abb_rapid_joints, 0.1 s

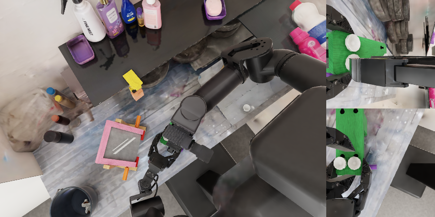R joints -58 -10 98 -102 40 -19 86, 191 87 114, -1 -1 -100, -42 91 0, 57. L joints 31 22 -7 -89 -2 -27 -46, 216 85 57, 40 -84 -36, -90 -43 0, 84. Camera 188 155 950, 18 -12 -98, -56 -83 0
T_ROB_R: MoveAbsJ [-57.9,-9.8,97.6,-101.7,39.6,-19.3,86.3], vmax, fine, tool0;
T_ROB_R: g_MoveTo 56.8;
T_ROB_L: MoveAbsJ [30.9,22.3,-6.9,-88.5,-1.5,-27.2,-46.3], vmax, fine, tool0;
T_ROB_L: g_MoveTo 84.1;

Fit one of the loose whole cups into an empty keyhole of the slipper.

T_ROB_R: MoveAbsJ [-59.1,-10.4,95.9,-104.9,37.6,-18.4,88.9], vmax, fine, tool0;
T_ROB_R: g_MoveTo 57.8;
T_ROB_L: g_MoveTo 43.5;
